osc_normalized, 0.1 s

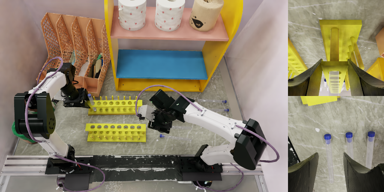R 152 -115 102, 8 33 -94, 98 -18 3, 38. L 289 251 79, -1 -13 -99, 100 2 -1, 37. Camera -187 2 942, 52 -4 -85, -2 -100 4

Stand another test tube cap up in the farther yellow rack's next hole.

[-0.009, -0.007, -0.067, -0.030, 0.014, 0.003, 0.17, 0.000, 0.000, 0.000, 0.000, 0.000, 0.000, 0.61]
